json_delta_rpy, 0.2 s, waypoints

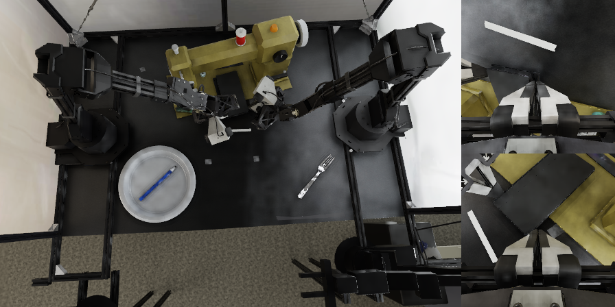R 86 -74 19, 38 60 -70, 84 -54 0, 0. L 66 25 19, 22 -30 -93, -19 92 -34, 0. Camera -294 10 895, 23 0 -97, -5 -100 -1

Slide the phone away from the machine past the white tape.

{"right": {"position": {"x": -41.6, "y": -2.6, "z": 2.1}, "rotation": {"roll": 0.1, "pitch": 0.0, "yaw": 0.7}}, "left": {"position": {"x": -36.0, "y": -15.6, "z": 8.4}, "rotation": {"roll": -1.6, "pitch": -0.1, "yaw": -2.4}}}
